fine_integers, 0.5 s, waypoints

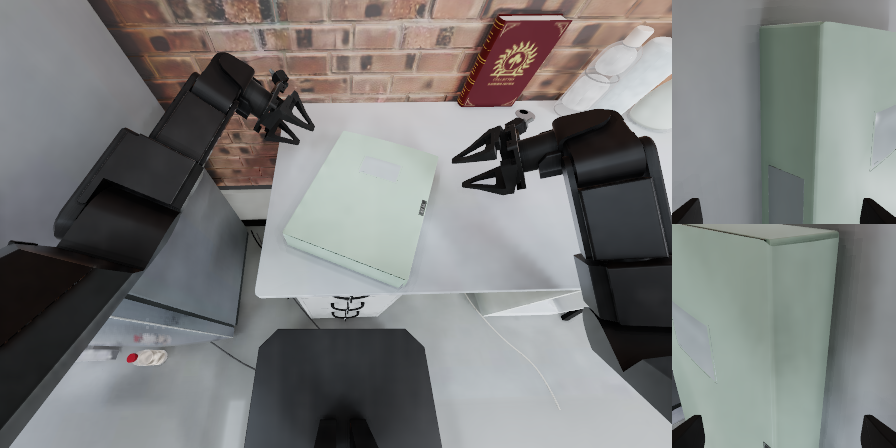R 538 -236 85, 22 73 -65, -25 -60 -76, 65. L 657 101 83, -10 -76 -64, -25 -61 76, 65. Base. Camera 220 25 422, 50 0 -86, 0 -100 0
53804,-23560,8482,-22440,4048,-1249,6511,65730,10051,8290,22414,-3318,235,6546,0,0,0

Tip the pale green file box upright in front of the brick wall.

53809,-21560,7482,-22386,4199,-1097,6624,65224,7552,7290,22377,-3429,256,6644,-15,0,0
